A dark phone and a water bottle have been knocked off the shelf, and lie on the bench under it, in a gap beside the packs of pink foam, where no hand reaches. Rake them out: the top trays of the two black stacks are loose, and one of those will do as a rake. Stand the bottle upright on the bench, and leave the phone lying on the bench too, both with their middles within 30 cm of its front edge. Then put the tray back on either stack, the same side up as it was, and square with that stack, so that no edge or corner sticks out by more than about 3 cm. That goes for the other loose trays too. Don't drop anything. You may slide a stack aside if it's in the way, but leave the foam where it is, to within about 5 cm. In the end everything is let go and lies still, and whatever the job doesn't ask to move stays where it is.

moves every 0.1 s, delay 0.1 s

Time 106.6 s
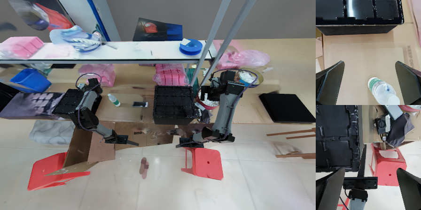C562 R586645337504589546600499494087 L332677372420557518513488598087

L471560508489500475500
L481561506490501478500
L486562507490501480500
L488562506491501481500
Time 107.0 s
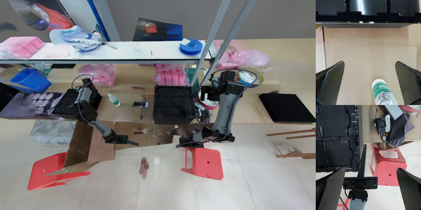C562 R586645337504589546600499494087 L323691373431572508508496600087

L487561506491500482500
L492547503494500485500
L496533501496501489500
L501522500498502492500
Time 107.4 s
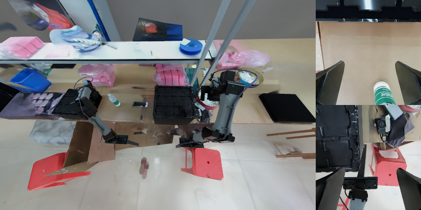C562 R586645337504589546600499494087 L319702374439579503506501600087

L500517502499502494500
L499517502500501495500
L499516502499501495500
L498516501499501496500
